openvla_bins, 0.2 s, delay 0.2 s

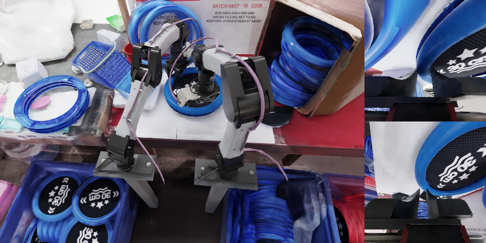R 120 -96 853, 3 50 86, -49 -75 45, 18. L -43 -212 998, 3 57 82, 80 48 -36, 36. Camera 762, -3 -53 -84

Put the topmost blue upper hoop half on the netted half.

128 130 131 128 128 128 51 128 129 129 128 128 128 0
